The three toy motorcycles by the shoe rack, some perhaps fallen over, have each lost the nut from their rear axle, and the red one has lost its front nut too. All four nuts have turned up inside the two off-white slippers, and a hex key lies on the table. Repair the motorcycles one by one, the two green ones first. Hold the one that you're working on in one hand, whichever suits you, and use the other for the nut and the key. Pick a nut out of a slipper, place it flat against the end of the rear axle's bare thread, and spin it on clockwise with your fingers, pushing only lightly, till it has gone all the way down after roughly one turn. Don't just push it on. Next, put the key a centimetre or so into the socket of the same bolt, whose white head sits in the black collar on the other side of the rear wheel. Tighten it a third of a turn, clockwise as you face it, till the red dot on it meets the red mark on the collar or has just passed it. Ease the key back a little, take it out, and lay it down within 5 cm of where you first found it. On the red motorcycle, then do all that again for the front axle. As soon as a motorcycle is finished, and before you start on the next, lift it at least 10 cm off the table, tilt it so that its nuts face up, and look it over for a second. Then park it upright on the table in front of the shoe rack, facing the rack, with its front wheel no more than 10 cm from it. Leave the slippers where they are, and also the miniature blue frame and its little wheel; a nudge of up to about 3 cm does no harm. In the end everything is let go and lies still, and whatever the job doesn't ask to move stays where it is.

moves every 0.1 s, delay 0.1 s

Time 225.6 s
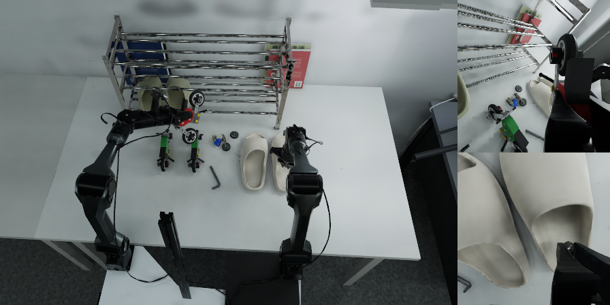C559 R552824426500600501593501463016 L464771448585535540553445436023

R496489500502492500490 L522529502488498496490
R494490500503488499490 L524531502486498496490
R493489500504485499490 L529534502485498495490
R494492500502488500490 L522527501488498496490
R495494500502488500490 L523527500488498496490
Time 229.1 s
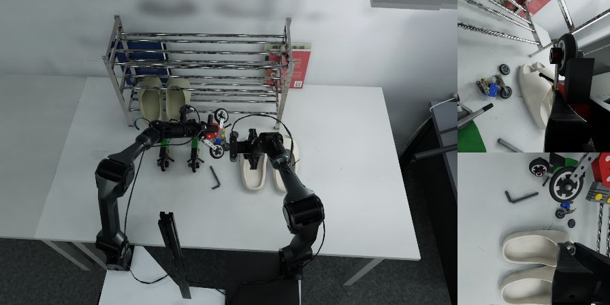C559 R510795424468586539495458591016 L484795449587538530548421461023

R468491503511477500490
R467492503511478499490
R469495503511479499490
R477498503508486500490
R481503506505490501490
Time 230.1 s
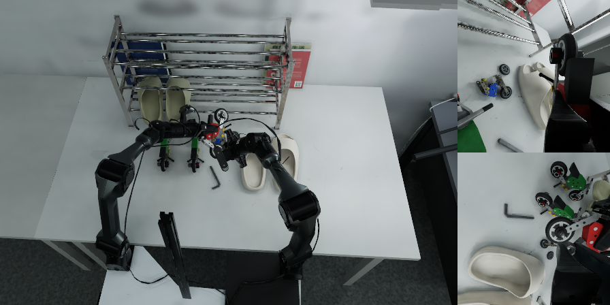C559 R493793424453580537459443571016 L484795449587538530548421461023

R492508509
R492509509
R492509509
R494507507
R495504506
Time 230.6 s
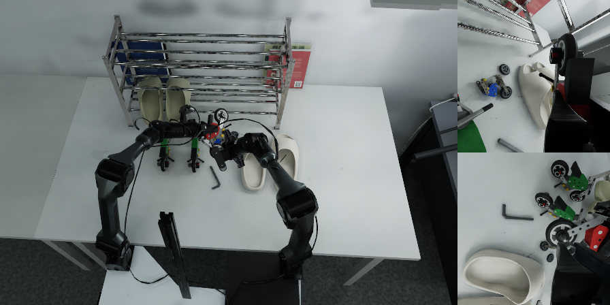C559 R491795425453580537459443571016 L484795449587538530548421461023

R497503505
R497503505
R497503505
R497503505
R498502504
R499501503
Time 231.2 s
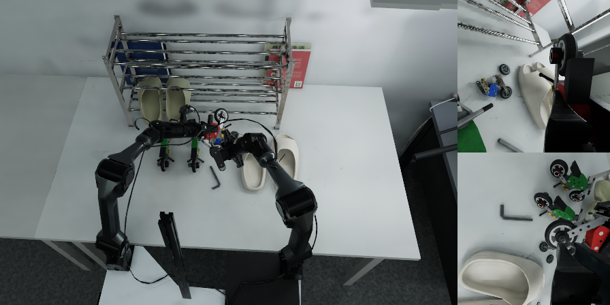C559 R491796426453580537460443571016 L484795449587538530548421461023

hold
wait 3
R500502501
R499505502
R498506503
R497507502
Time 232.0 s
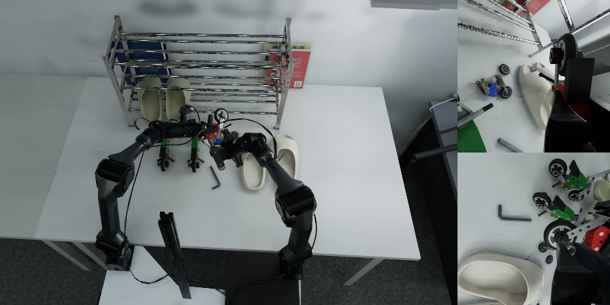C559 R490797427452579538460442571016 L484795449587538530548421461023

R498505501
R498503499
R499502498
R499502498
R499502498
R499502498
R500502498
R500502499
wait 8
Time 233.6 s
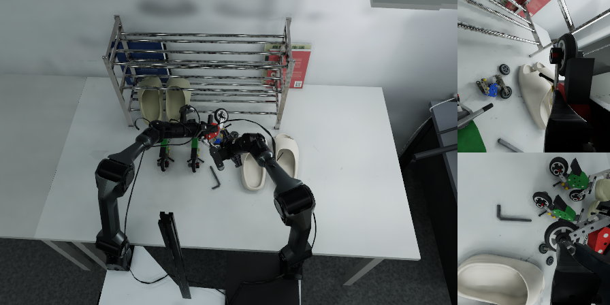C559 R489798428452579538460442571016 L484795449587538530548421461023

R499502500
R497505501
R497505501
R498503501
R499501501
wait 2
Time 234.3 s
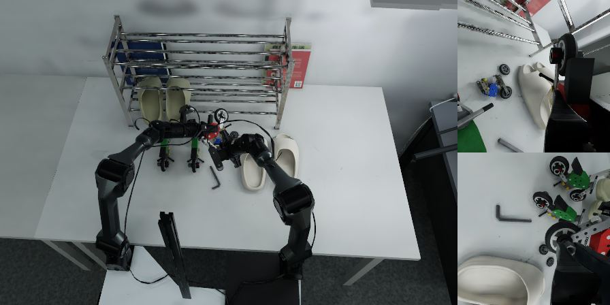C559 R489800428452579538460442571016 L484795449587538530548421461023

R498503501
R497505502
R497505502
R498503501489517509490
R498502500479534518490
R498502500470548525490
R499501499467553528490 L501498499
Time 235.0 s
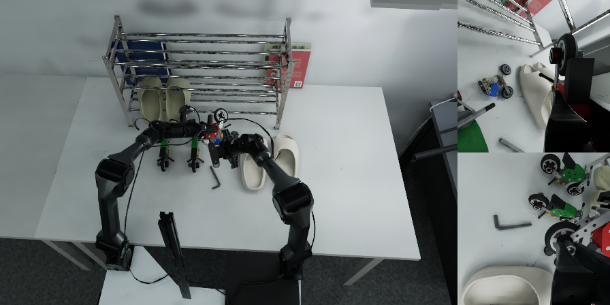C559 R488801429453579539482448584016 L484795449587539531548422461023

R499501499466554529490 L501498499
R499501499466554529490 L501498499
R500500499466554529490 L501498499
R500499499466554529490 L502498499
R501499499467554529490 L502498498
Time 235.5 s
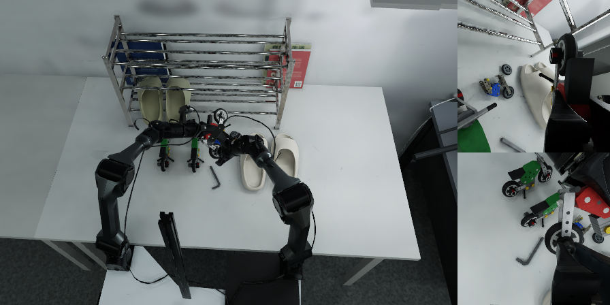C559 R487801429452579538561498579016 L483795449587539531549422460023

R501499499467554529490 L502498499
R501498499467554528490 L501498499
R501498499467554528490 L501498499
R501498499468553528490 L501498499
R501498499468553527490
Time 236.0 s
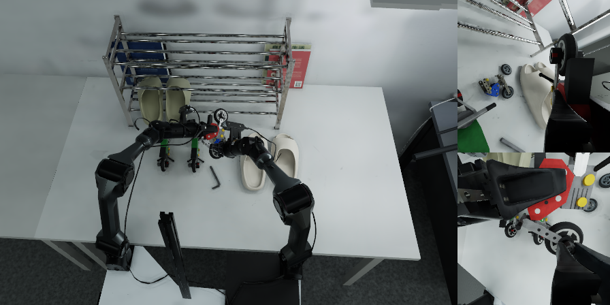C559 R487801429451579537586551503016 L484795449587539531549422461023

R501499499468552527490
R501498499468552527490
R501498499468552527490
R501499499468552526490
R501499499468552526490
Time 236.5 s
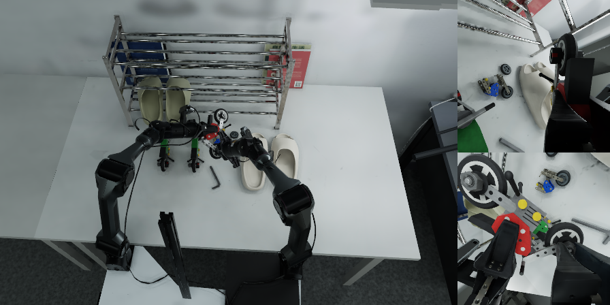C559 R487801429451578538534557425016 L484795449587539530548422461023

R501498499467552526490
R501498498478535518490
R501499498488518508490
R501499499496505502490
R501499499
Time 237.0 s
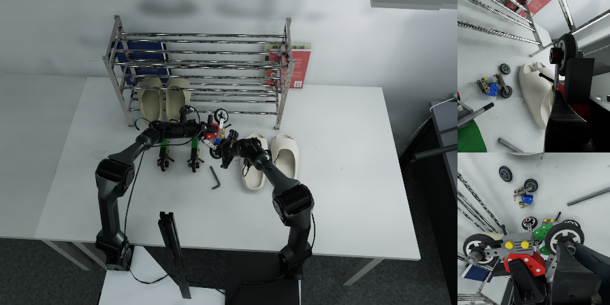C559 R487801429451578539476531408016 L484795449587538530548421461023

hold
R501500499
R501499499
hold
hold
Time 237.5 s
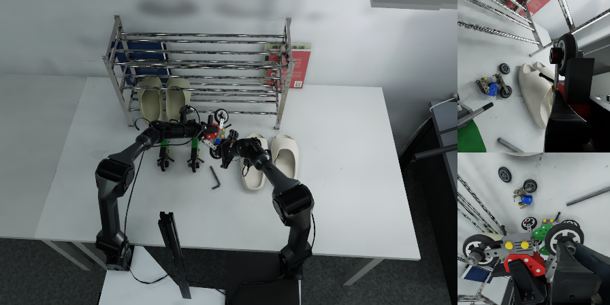C559 R487801429452579538476530408016 L484795449588538530548421461023

hold
hold
R501500500500500500517
R501500500500500500517
R501500500500500500512
L498502502
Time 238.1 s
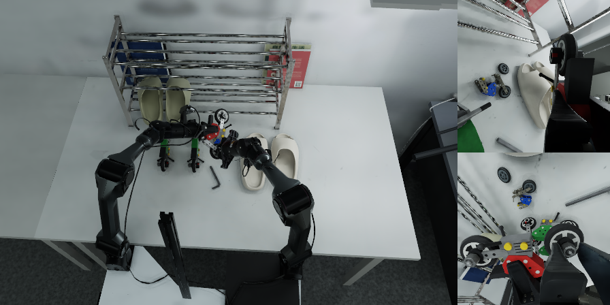C559 R487801429452579538476530407030 L484794448588538530547421461023

L498502502
L498502502
L498502502
R500499500 L498502502
R500499500 L498502502
R500499500 L499502502
L499501501
R500499500511483491500 L499502501
R500499500522465482500
R500499500530452475500
R500498500534448473500
R500498501535447473500
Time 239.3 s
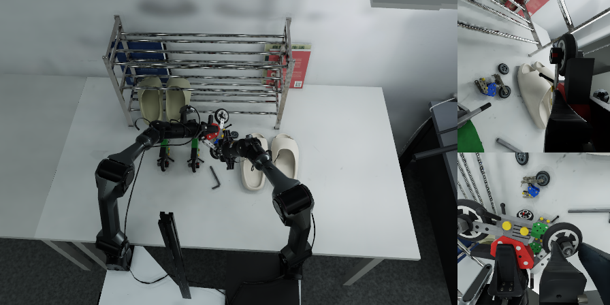C559 R487801428452580536519550415031 L484794448588538530547421461023

R501497502535447473500
R502496503535447473500
R502497503535447473500
R502497503535447473500
R502498502535447472500
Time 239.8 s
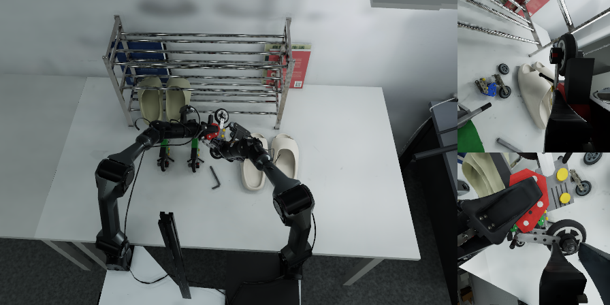C559 R486801428452580537581556485031 L484794449588538530548421461023

R502498502534447472500
R502498502534447472500
R501498502533446472500
R501498502533446473500
R500499502533446473500
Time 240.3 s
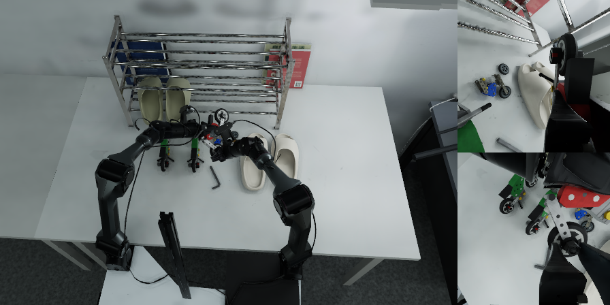C559 R487801428452579538572511568031 L484794449588538530548421461023

R500500502533446472500
R500500502522464481495
R501500501511481490495
R501501501504494497495
R500501501501498499495
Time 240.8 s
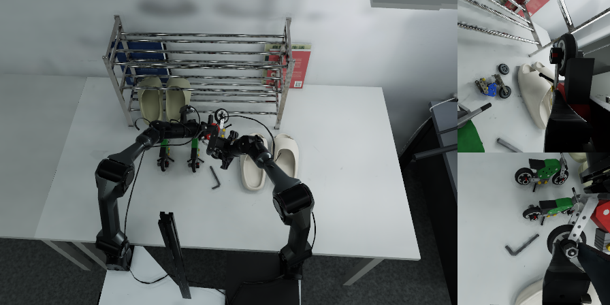C559 R487801428452579538525471592026 L484794449588538530548421461023

R500501502501499500495
R500501502500499500495
R500500501500500500495
R500500501500500500495
R500500500499500500495
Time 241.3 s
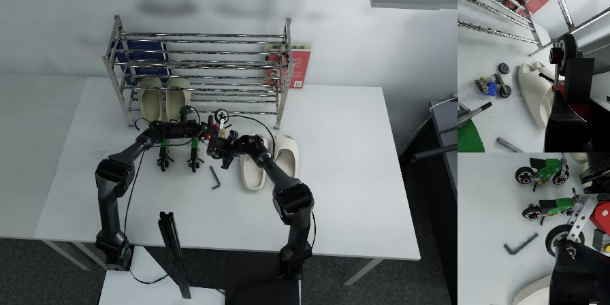C559 R487801428452579538523469592017 L484795448588538530548421461023

R499501500499500500495
R500500500499500500495
R500500499500500500495
R499503501500500500508
R498506503
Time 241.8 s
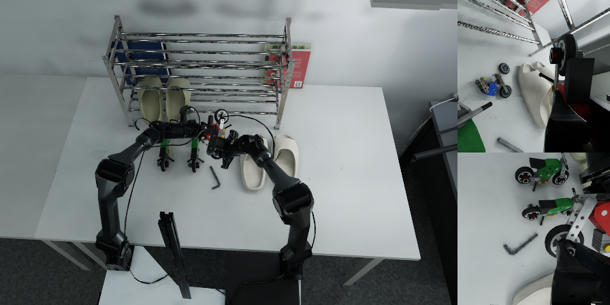C559 R487801429452579538523470592016 L484795448588538530548421461023

R498505503489518509500
R498504502478536519500 L500498500
R499503501470549526500 L500497500
R499503501467554528500 L500497500
R500503500466555529500 L501497500
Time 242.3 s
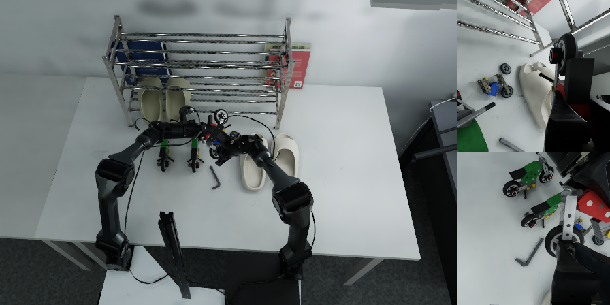C559 R487802429452579538559497581016 L484795449587538530548422461023

R500503499466555529500 L501497499
R500502499467554528500 L501497499
R501502499467554528500 L502497499
R501502498467554528500 L502497499
R500501498467554528500 L502497498
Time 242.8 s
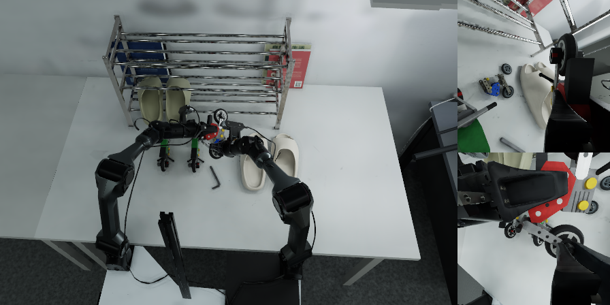C559 R487802430451579537586551505016 L483796449587539531548422461023

R500501498467554527500 L502497498
R499501498468554527500 L502498498
R499501498468554527500 L502497498
R499501498468553528500 L502498498
R499500498468553528500 L502498499
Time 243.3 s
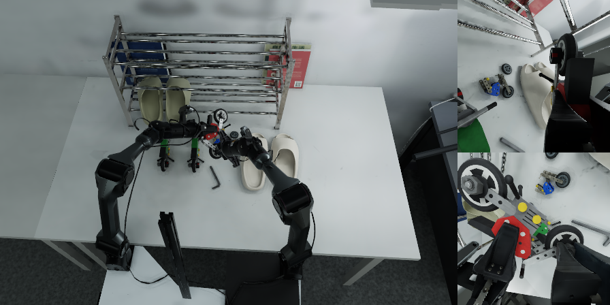C559 R487802430452579538534557425016 L483796449587539531549422462023

R499500498467553528500 L502498498
R499499496478535518518 L502499497
R499498496489518509518 L501499498
R501494496497505502509
R504491495 L496503503
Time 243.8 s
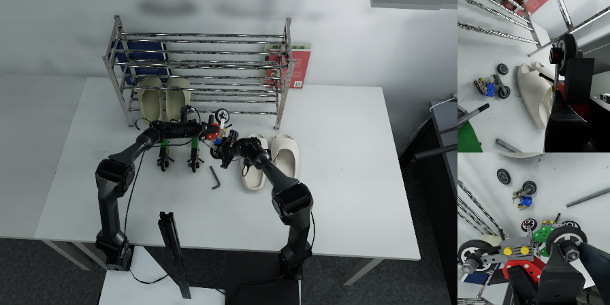C559 R487802430452579538474529408032 L485794448588538530547421460023

R509482491 L496503503
R513474488 L496503503
R511478491 L497503503
R508487496 L498503502
R505493499 L498503501
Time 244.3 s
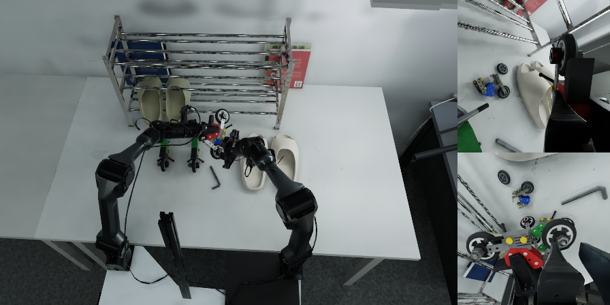C559 R489797426451579537475528407033 L485794448588538529547421460023

R504495501 L499502501
R503495501 L499502501
R503494501 L499502501
R502495501 L499502501
R502497500 L499502501
R501498500 L499502501
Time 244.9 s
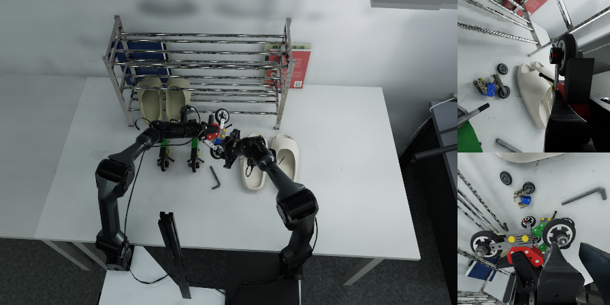C559 R490796426452579537475529407033 L485794448588538529547421460023

L499502501
hold
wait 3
R505493495501499500492
R510486491501499499492
R510488486506493495500
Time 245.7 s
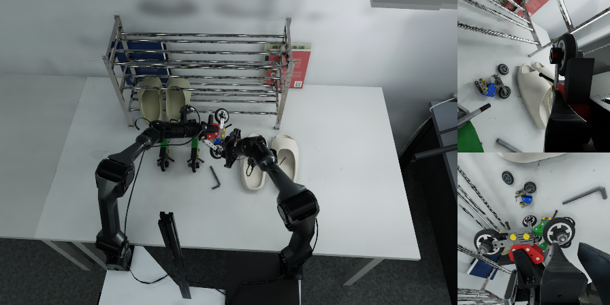C559 R491793426452579538475529408028 L484794449588538530547421460023

R508495483510488491500
R506503484513484488500
R504507487516482488500
R501508489517481488500
R499508490518481488500
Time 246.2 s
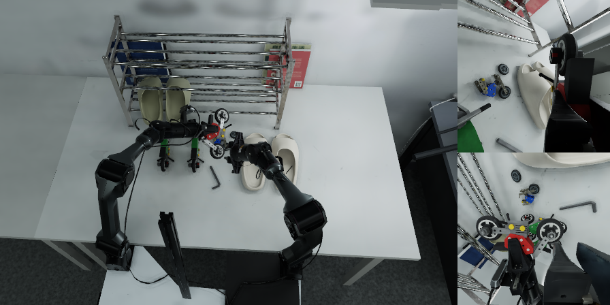C559 R495792420454578542494544410025 L484794448588538530547421460023

R499508490518482488500
R498508491518482488500
R498509491517482488500
R498510491517482487500
R498511490518482487500
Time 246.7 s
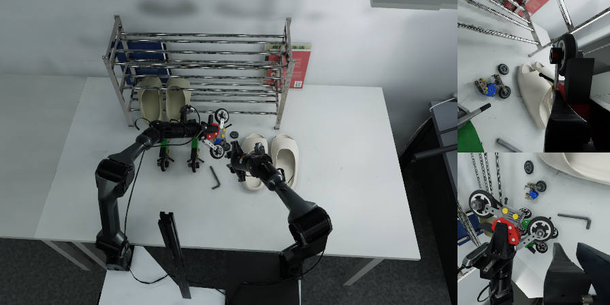C559 R496795415455576547522561424025 L484794449588538530547421460023

R498512490518482487500
R498512490518481488500 L500500500480492493490
R497512490518481488500 L500500500460484487490
R497514489518482488500 L500500500446478482490
R496516489518483488500 L501500500442477481490
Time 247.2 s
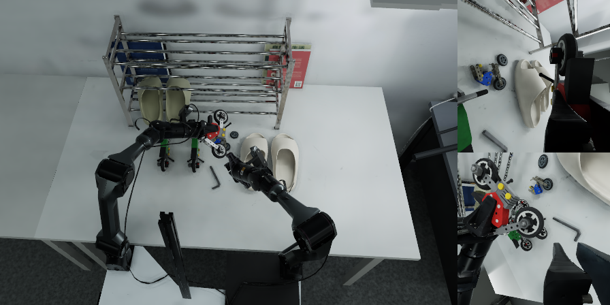C559 R497801410455572553550569448025 L484794448588538530543411487023

R497518490518483488500 L501500500441476481490
R497518491518483487500 L501499500441476480490
R496519491519483487500 L501498500441476480490
R494520491519483486500 L501497501441476480490
R493521492518483485500 L501497501441476480490
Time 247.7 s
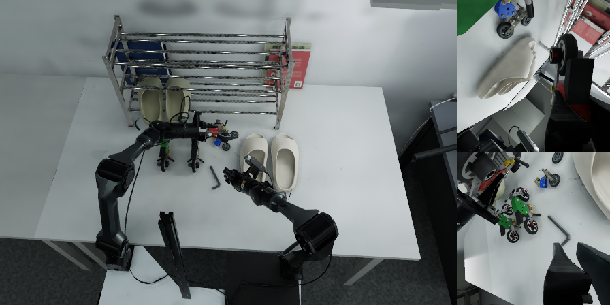C559 R497809406454567558570568477025 L485795448588538530507429570023

R493522494517485485500 L500497501441476481490
R495521496517487484500 L500497501441476481490
R496520498517488483500 L501496501441476480490
R496518499517489482500 L501496501461484487490
R496517499517489481500 L501496501481492493490
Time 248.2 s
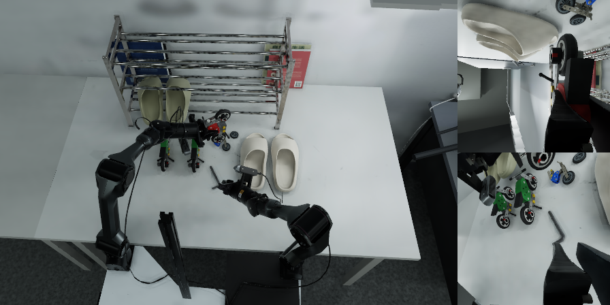C559 R494816403455563563584554507025 L484795448587539530465507593023

R497516499516489481500 L501496501495498498490
R497515499516490481500 L501496500
R497514499516490480500 L501496500
R498514499516490480500 L501496501
R499514501516491479500 L501496501
